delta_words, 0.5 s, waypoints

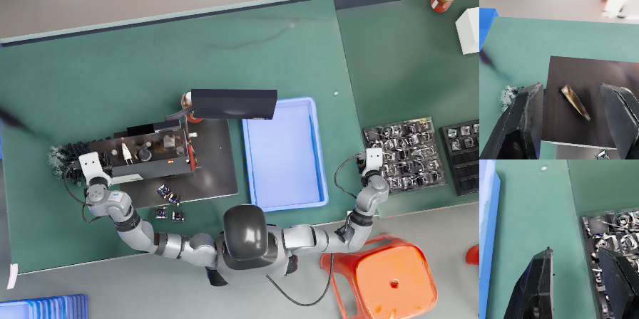R 402 1864 374, -5 64 76, 100 0 6, 35. L -396 1623 320, -21 55 81, 97 0 25, 44. Camera 2013, 0 98 19, 100 0 0

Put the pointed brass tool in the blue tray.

R tipaway 0 open 1 L right 4 down 17 away 2 tipaway 2 cw 1 close 5
